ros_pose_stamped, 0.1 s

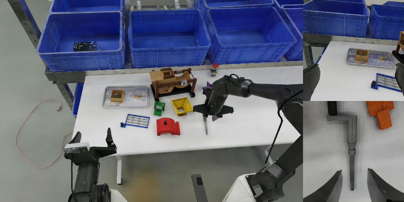R 280 -178 50, 2 -2 -100, -16 -99 1, 32. L 187 291 174, 99 -3 -11, -2 -100 7, 100. Camera -137 126 733, 62 -7 -78, -11 -99 0
right_pose: {position: {x: 0.2799, y: -0.1779, z: 0.0502}, orientation: {x: 0.997, y: -0.081, z: 0.011, w: 0.008}}
right_gripper: {position: 0.0321}
left_pose: {position: {x: 0.1873, y: 0.2907, z: 0.1737}, orientation: {x: 0.745, y: 0.017, z: 0.666, w: 0.033}}
left_gripper: {position: 0.0998}

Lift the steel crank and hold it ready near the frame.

right_pose: {position: {x: 0.2842, y: -0.1744, z: 0.0483}, orientation: {x: 0.996, y: -0.088, z: 0.012, w: 0.022}}
right_gripper: {position: 0.0310}
